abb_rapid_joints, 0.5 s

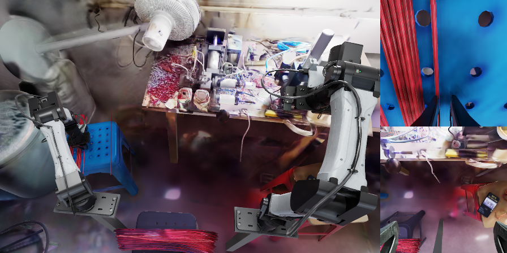R joints -12 77 98 -84 -6 -11, 276 -348 308, 46 1 -89, 1 -100 -1, 98. L joints 33 167 99 -25 0 16, 343 539 -261, -4 -3 -100, 31 -95 1, 13. Camera -192 -46 838, 55 3 -83, 10 -99 3
T_ROB_R: MoveAbsJ [-11.9,77.1,97.5,-83.7,-6.1,-10.6], vmax, fine, tool0;
T_ROB_R: g_MoveTo 98.0;
T_ROB_L: MoveAbsJ [33.5,166.6,98.9,-25.0,-0.1,15.9], vmax, fine, tool0;
T_ROB_L: g_MoveTo 13.4;

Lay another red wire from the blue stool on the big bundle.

T_ROB_R: g_MoveTo 98.2;
T_ROB_L: MoveAbsJ [33.4,168.4,100.0,-22.4,0.0,16.3], vmax, fine, tool0;
T_ROB_L: g_MoveTo 12.6;
